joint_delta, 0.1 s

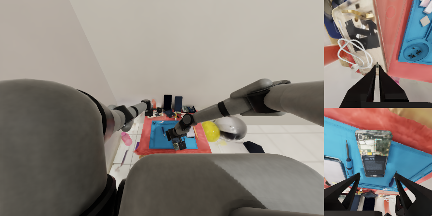R joints -65 20 -107 -85 -61 -13 -36, 391 -32 47, 20 6 -98, -29 96 0, 87. L joints -38 10 -43 -43 -39 17 -52, 610 170 23, 17 1 -98, -98 0 -17, 7. Torso joints 256. Base. Camera 64 61 667, 71 0 -71, 0 -100 0

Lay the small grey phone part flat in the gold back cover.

R500500500500500500500501 L501494509508490494502495 B500500500
